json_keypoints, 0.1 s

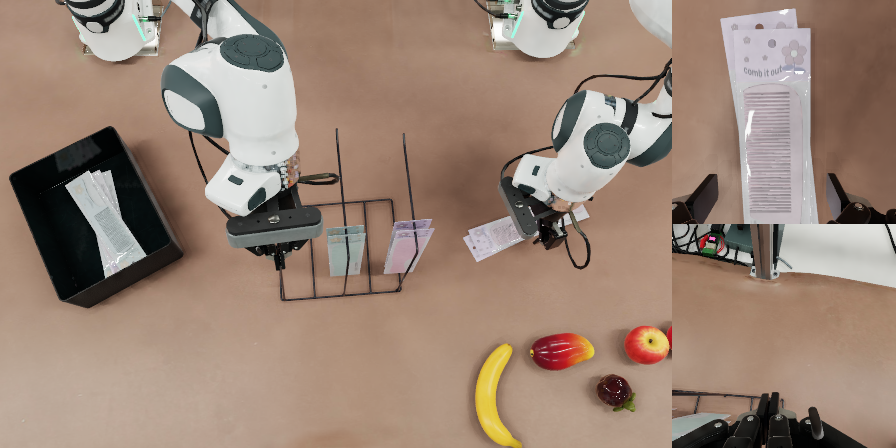R 648 -69 282, 44 0 -90, 17 -98 9, 6. L 493 435 22, 0 0 -100, -95 -31 0, 89. Camera 864 28 1052, -34 -1 -94, 0 100 -1
{"right": {"points": [595.5, -68.8, 389.9, 645.9, -56.5, 280.9, 650.3, -81.5, 283.1]}, "left": {"points": [493.4, 435.0, 141.9, 441.5, 418.0, 22.0, 544.9, 452.0, 21.9]}}

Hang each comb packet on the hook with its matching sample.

{"right": {"points": [595.1, -68.6, 387.6, 644.5, -59.2, 278.2, 648.0, -78.8, 280.0]}, "left": {"points": [491.3, 434.5, 135.3, 439.0, 417.1, 15.4, 542.9, 452.0, 15.2]}}
